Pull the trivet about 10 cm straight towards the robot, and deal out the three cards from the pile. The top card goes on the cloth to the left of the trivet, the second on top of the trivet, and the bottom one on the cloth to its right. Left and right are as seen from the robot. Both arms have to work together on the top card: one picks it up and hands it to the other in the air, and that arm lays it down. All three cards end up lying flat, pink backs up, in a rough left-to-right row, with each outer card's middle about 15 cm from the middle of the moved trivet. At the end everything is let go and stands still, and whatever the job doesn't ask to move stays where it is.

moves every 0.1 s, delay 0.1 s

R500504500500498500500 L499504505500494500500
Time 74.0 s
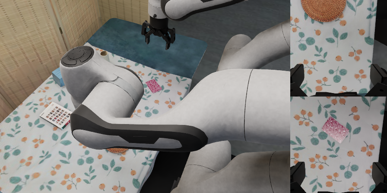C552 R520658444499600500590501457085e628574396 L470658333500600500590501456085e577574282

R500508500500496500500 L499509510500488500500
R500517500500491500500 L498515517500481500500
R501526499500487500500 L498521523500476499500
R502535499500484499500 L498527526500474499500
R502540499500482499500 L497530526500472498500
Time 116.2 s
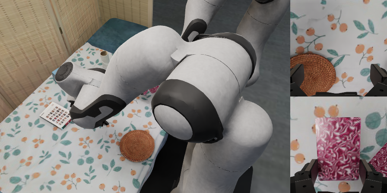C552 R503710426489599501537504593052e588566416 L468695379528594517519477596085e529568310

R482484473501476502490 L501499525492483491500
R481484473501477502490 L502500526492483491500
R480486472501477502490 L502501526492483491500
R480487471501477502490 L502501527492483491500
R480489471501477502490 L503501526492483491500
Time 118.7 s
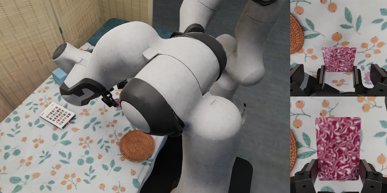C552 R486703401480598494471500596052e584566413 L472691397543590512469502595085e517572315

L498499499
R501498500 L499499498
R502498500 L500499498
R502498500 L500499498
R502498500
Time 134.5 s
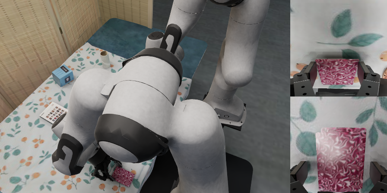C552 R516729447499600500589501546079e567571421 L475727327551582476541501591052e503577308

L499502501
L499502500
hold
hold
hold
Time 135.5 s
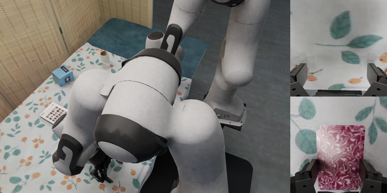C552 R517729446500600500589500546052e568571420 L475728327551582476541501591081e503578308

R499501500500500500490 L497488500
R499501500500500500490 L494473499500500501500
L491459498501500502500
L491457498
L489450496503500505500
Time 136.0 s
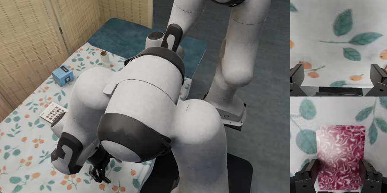C552 R517729446500600500589500546052e568571420 L474725327550583475541502591085e505576308

L489447494505500506500
L491449492505500506500
L493450486505499507500
L495454484505499506500
L497460484506499505500
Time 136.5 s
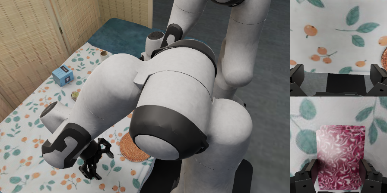C552 R517729446500600500589500546052e568571420 L467710325543588477541504591085e518570306

L499466486505500504500
L501472489505500503500
L502477491504500502500
L503480493504500502500
L504482494504500501500
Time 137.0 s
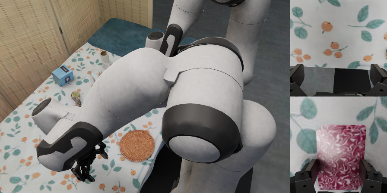C552 R517729446500600500589500546052e568571420 L463700320537591480541504591085e528567304

L504483494504500501500
L505484494504500501500
L505484494504499501500
L505484494504499500500
L506486495503500500500
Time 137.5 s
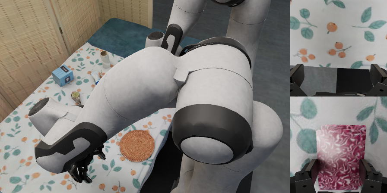C552 R517729446500600500589500546052e568571420 L462697319534592481541504591085e531567303

L507488497503500499500
L508490499503500499500
L508491499503500499500
L508492499503500499500
L508492499503500499500
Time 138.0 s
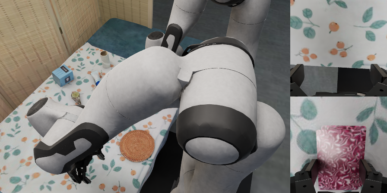C552 R516729446499600500589501546052e568571420 L461696318534592481541504591085e533567303

L507492499
L505494498
L503496499
hold
hold
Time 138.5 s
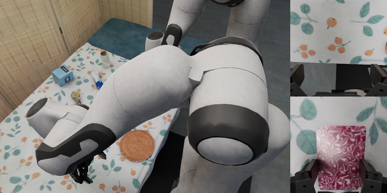C552 R516729446500600500589500546052e567571420 L463694317534592483541501591085e536566302

L499502501
L499502501
L499502501
L498502501
L499502501
L499502501
L498502501
L498502501
L498502501
L498502501
L498501501
L498501501
L497500501
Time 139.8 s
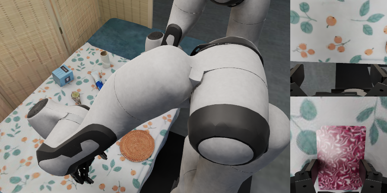C552 R516729446500600500589500545052e567571420 L464694317535592483541501591085e536566302

L497499501
L497499501
L497499501
hold
hold
hold
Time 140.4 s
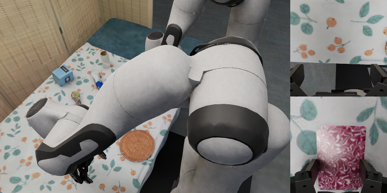C552 R516729447500600500589501545052e568571420 L463694318535592484541501591085e536566302

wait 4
R501493499
R500486498
R498479488
R496472478
R494470467500498500490
R494470460500494500490
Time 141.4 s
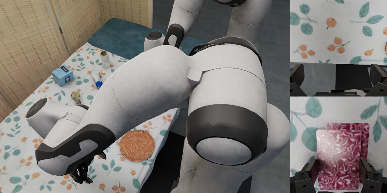C552 R515727444500600500589500546052e569570419 L463694318535592484541501591085e536566302

R496474457500492501490
R499478455500491500490
R500482456500490500490
R501484457500490500490
R500485458501490500490
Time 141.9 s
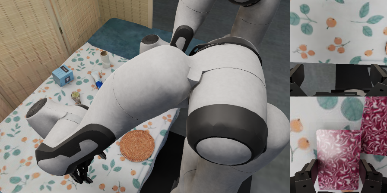C552 R510722429500600499583501556052e575568415 L463694318535592484541501591085e536566302

R500486458501490500490
R500486458501490500490
R499486459501490500490
R497486460501491500490
R496486461501491500490
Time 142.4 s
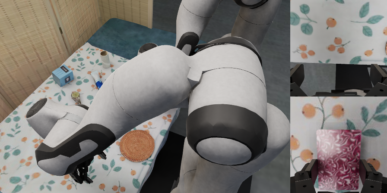C552 R508721413499600499574501567052e576568412 L463694318535592484541501591085e536566302

R494486461501491500490
R493487461501491499490
R493489461501491499490
R493491461501491499490
R492493461501492499490
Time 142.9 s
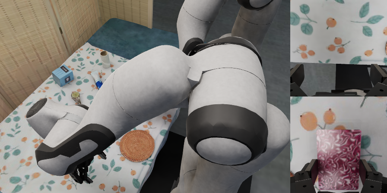C552 R505719398499600499563501577052e576568408 L463694318535592484541501591085e536566302

R492495461501492499490
R491498461501492499490
R491499461501492499490
R491501461502492498490
R491501461502491498490
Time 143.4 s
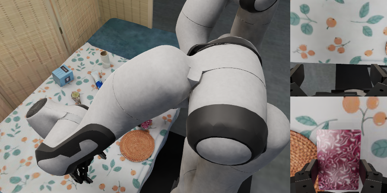C552 R502718383498600498552502585052e574569405 L463694318535592484541501591085e536566302

R490502462502491499490
R489502463502491499490
R489504465503494499490
R489505469503497499490
R490504477503499499490
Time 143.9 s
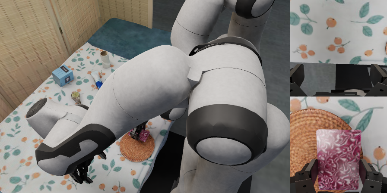C552 R499720367499600497543503590052e568571401 L463694318535592484541501591085e536566302

R491507483503500500490
R492507489504500500490
R493507492504501500490
R493506493503501501490
R493504495503500501490
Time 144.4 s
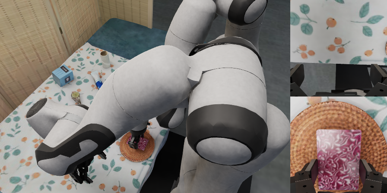C552 R498724360501600497542502591052e562574397 L463694318535592484541501591085e536566302

R493504498503500502490
R493504500503500502490
R493505502503501502490
R493505503503501502490
R493502503503501502490
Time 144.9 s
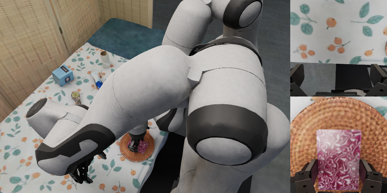C552 R498727358501600498542501591052e559576396 L463694318535592484541501591085e536566302

R493499504503500502490
R493499504503500502490
R493499504503500502490
R493499504502500502490
R493499504502500502490
R494499504
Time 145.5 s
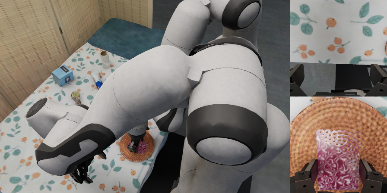C552 R497727358501600498542501591052e558576395 L463694318535592484541501591085e536566302

R496499503
R499498501
R500498500
hold
hold
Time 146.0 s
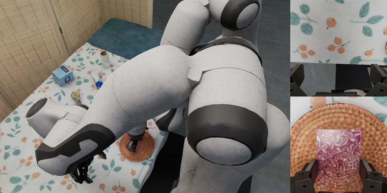C552 R496728359500600500542500591052e558577395 L463694318535592484541501591085e536566302

hold
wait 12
R501499500500500500527
R501499500500500500527
R502499500501500500527
R502499501501500500516
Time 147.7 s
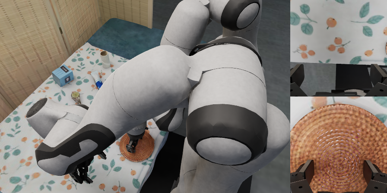C552 R495727359499600500542501591069e558576395 L463694318535592484541501591085e536566302

R502492501
R502485503
R505475520500502499500
R509466536500504499500
R513470549500507499500
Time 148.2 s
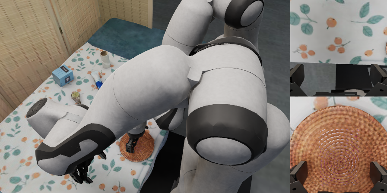C552 R495723360499600501543500590079e561575397 L463694318535592484541501591085e536566302

R516477556499510499500
R518485556498511499500
R516492542498508499500
R515496539498508499500
R513497539498509499500
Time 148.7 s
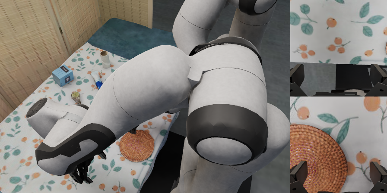C552 R499716378499600502553499585079e573569404 L463694318534592484541501591085e536566302

R512498544497511499500
R510498537497509500500
R510498539497509500500
R511498540497509501500
R512498545497510501500
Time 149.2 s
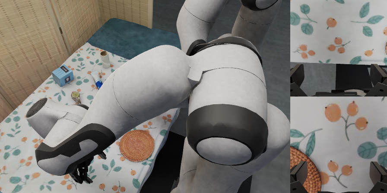C552 R502716392500600502564498577079e577568407 L463694318534592484541501591085e536566302

R510499536497508501500
R510499538497508501500
R510500539497509501500
R510501545498510501500
R509501537498508501500
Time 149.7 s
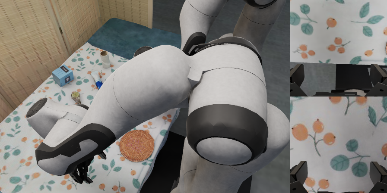C552 R505715406501600502573498568079e581567411 L463694318534592484541501591085e536566302

R509501538498508501500
R510501540498508502500
R510502546498509502500
R509502538499507502500
R510503539499508502500
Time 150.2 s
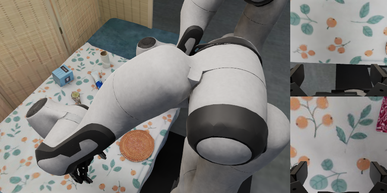C552 R508716421501600501582499558079e582567414 L463694318534592484541501591085e536566302

R510504541499508501500
R511506546499509501500
R509505539500506501500
R509509540500505501500
R509513540500504501500
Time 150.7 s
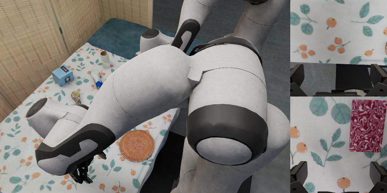C552 R512717435500600500588500547079e583567417 L463694318534592484541501591085e536566302

R509517542
R508518539500502500500
R507523532
R503524525
R501525521
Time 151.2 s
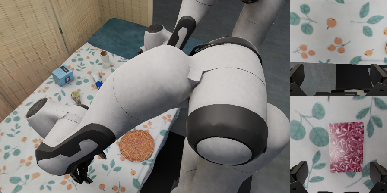C552 R515720446499600500590501543079e580567419 L463694318534592484541501591085e536566302

R499523519
R499521518
R498518516
R498517513
R497517511
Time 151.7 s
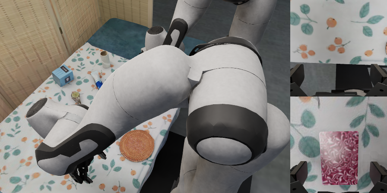C552 R516725449499600500590501543079e573569420 L463694318534592484541501591085e536566302

R497518509
R497518508
R497515508
R497513508
R497510508
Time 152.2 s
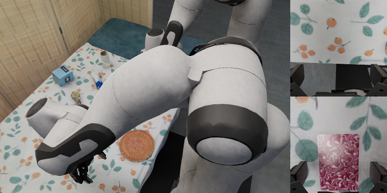C552 R516727450500600500590500543079e569570421 L463694318534592484541501591085e536566302

R497509508
R498508508
R498508508
R499508507
R499507505
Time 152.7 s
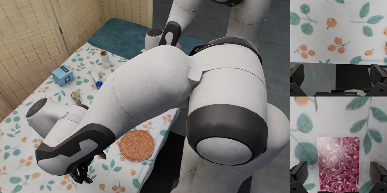C552 R516728451499600500590501543079e568571421 L463694318534592484541501591085e536566302

R499504503
hold
hold
R500498499
R500497499
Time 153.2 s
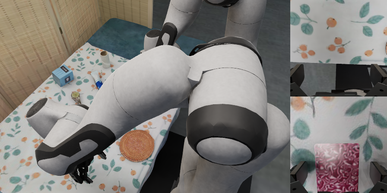C552 R515730452500600500590500543079e565572422 L463694318535592484541501591085e536566302

R501497499
R501497499
R501498499
R501498499
R501498499
R501498499
R501498499
R501498499
R501498499
R501498499
R501498499
R502499498
R502499499
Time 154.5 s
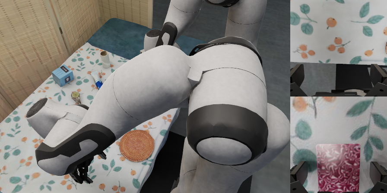C552 R515730452500600500590500543079e565572422 L463694318535592483541501591085e536566302

R502500499
hold
hold
hold
R500500500500500500463
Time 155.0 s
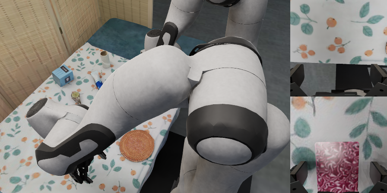C552 R516730452500600500590500543079e566572422 L463694318535592483541501591085e536566302

R500500500500500500463
R500500500500500500466
R500500500500500500480
R500501500500500500490
R500501500500500499490
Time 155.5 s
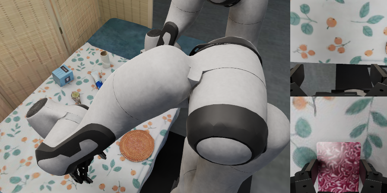C552 R516729452499600500590501543052e566572422 L463694318535592483541501591085e536566302

R500501500500500499490
hold
hold
hold
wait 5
R498501501
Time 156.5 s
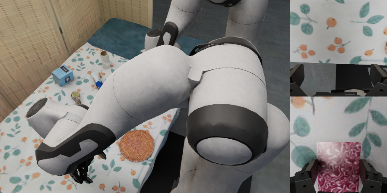C552 R516730452500600500590500543052e566572422 L463694318535592483541501591085e536566302

R499501501
R499501501
hold
hold
hold
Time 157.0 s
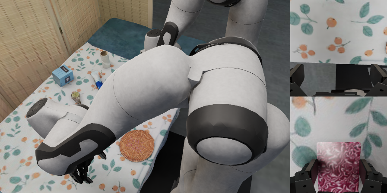C552 R516729452500600500590500544052e566572422 L463694318535592483541501591085e536566302

hold
hold
hold
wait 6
R500501501500500500514
R500502501500500500506
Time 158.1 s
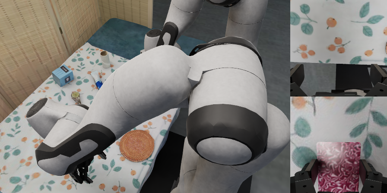C552 R516730452500600500590500543052e566572422 L463694318535592483541501591085e536566302

R500502501500500500506
hold
hold
hold
R500500500500500501484
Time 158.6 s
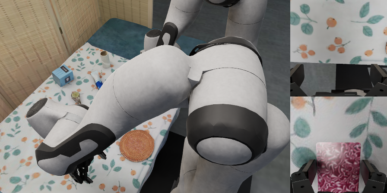C552 R516730452500600500590500543058e565572422 L463694318535592483541501591085e536566302

R500500500500500501484
R501501501500500501486
R503500500500500500490e502499500
R502499499500500500490
R502499499500499500490
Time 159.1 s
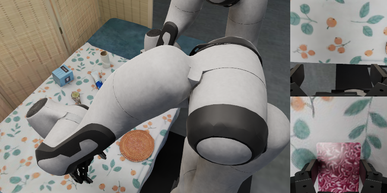C552 R516730452500600500590500543052e566572422 L463694318535592483541501591085e536566302

R502499499
R502499499
R502499499
R502498499
R502499499
R502499499
R502499499
R502499499
R502499499
R502499499
R502499499
R502499499
R502491498
R502484497
R501477487500498501490
R499471477499496501490
R498470463499491502490
R499472454499488502490
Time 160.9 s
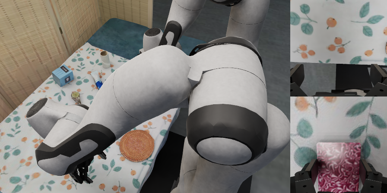C552 R515727451502600501589498546052e568571421 L463694318535592483541501591085e536566302

R502477450499485502490
R504481448498484502490
R504484448498484501490
R504486449499484501490
R504487451499483501490
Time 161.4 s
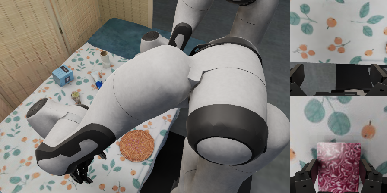C552 R512723436501600501579499561052e575568417 L463694318535592483541501591085e536566302

R504488452499483502490
R504489453499483501490
R505490453499482501490
R505491454499481501490
R505491455499481501490
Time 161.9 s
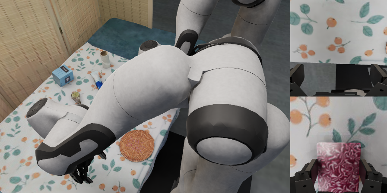C552 R510722420501600501566499575052e576568413 L463694318535592483541501591085e536566302

R505492456499481501490
R504494457499481501490
R503496458499483501490
R502499462499486501490
R501500470499489501490
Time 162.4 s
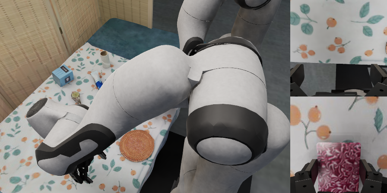C552 R510722405501600501549499587052e575568410 L463694318535592483541501591085e536566302

R499504476499493501490
R498508481499496501490
R498510484
R499511486
R499509487
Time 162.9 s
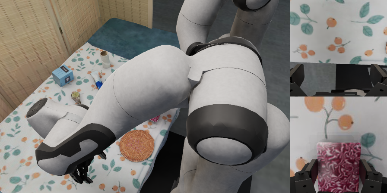C552 R509724398500600501542499591052e573569408 L463694318535592483541501591085e536566302

R499509489
R499508490
R499508491
R499507492
R499504493
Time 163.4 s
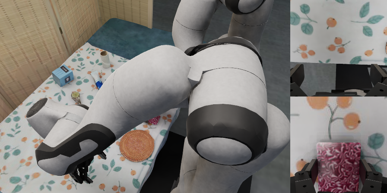C552 R509728396501600501542499591052e568570407 L463694318535592483541501591085e536566302

R499501493
R499499493
R499498493
R500498493
R500498494
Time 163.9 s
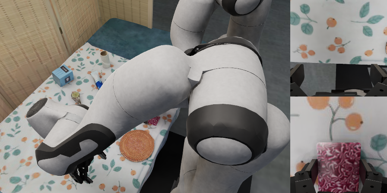C552 R509729396501600501542499591052e566571406 L463694318535592483541501591085e536566302

R501498497
R501498499
R501499501
R501499502
R501499502
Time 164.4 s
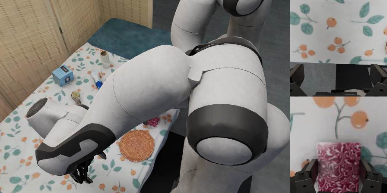C552 R509729394500600500543500590052e566571406 L463694318535592483541501591085e536566302

R501499502
R502499502
R502499502
R502499502
R502499502
R501499501
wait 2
